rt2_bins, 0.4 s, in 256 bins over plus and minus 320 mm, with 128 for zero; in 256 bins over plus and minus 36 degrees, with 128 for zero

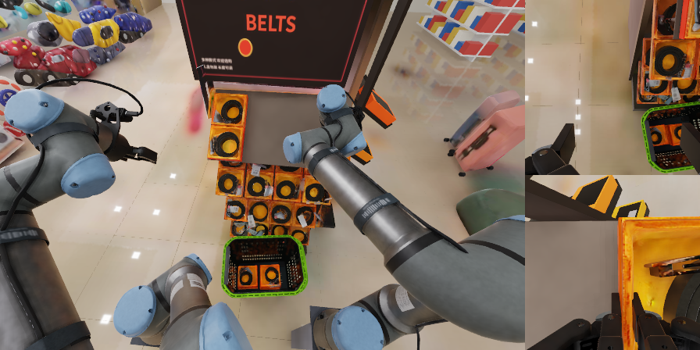R 644 -284 1242, 53 -30 -79, -83 1 -56, 10. L 369 364 1306, 48 1 -88, -1 -100 -2, 88. Camera -48 -45 1777, 64 4 -77, 8 -100 1

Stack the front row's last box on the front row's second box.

0 118 129 144 128 128 128 255 128 128 128 128 128 128 0
